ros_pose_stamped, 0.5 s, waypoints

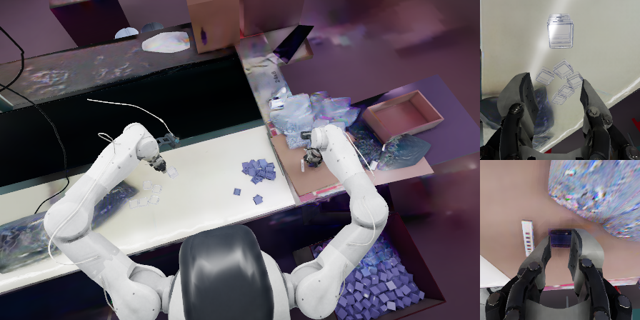R 507 -369 33, 0 0 -100, 7 -100 0, 20. L 464 294 140, -1 0 -100, -74 -67 0, 52. Camera 59 -48 1128, 40 1 -92, -2 -100 -2
right_pose: {position: {x: 0.5070, y: -0.3694, z: 0.0331}, orientation: {x: -0.999, y: -0.036, z: -0.001, w: 0.000}}
right_gripper: {position: 0.0204}
left_pose: {position: {x: 0.4642, y: 0.2940, z: 0.1395}, orientation: {x: 0.915, y: -0.403, z: -0.004, w: 0.000}}
left_gripper: {position: 0.0519}

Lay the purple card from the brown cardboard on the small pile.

right_pose: {position: {x: 0.4982, y: -0.3704, z: 0.0362}, orientation: {x: -0.999, y: -0.035, z: 0.001, w: 0.003}}
right_gripper: {position: 0.0400}
left_pose: {position: {x: 0.4642, y: 0.2939, z: 0.1395}, orientation: {x: 0.915, y: -0.403, z: -0.003, w: 0.000}}
left_gripper: {position: 0.0521}
